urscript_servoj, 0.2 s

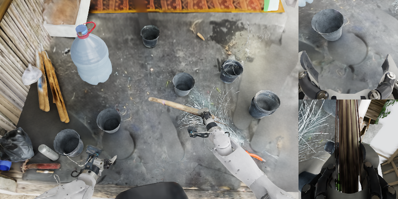R joints -49 -28 25 -94 -122 -11 17, 588 -277 247, 89 23 -39, 30 33 89, 29. L joints 76 -15 -17 -124 24 34 17, 368 242 227, 86 -28 -42, -31 -95 0, 125. Camera 79 -3 1352, 47 2 -88, 2 -100 -1
servoj([-0.8587, -0.4922, 0.4320, -1.6466, -2.1330, -0.1865, 0.2917]) # right
rq_move(197) # right
servoj([1.3260, -0.2590, -0.3023, -2.1673, 0.4215, 0.5860, 0.2957]) # left
rq_move(2) # left

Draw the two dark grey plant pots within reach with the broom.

servoj([-0.8596, -0.4489, 0.4514, -1.6434, -2.0953, -0.1867, 0.2856]) # right
rq_move(255) # right
rq_move(0) # left
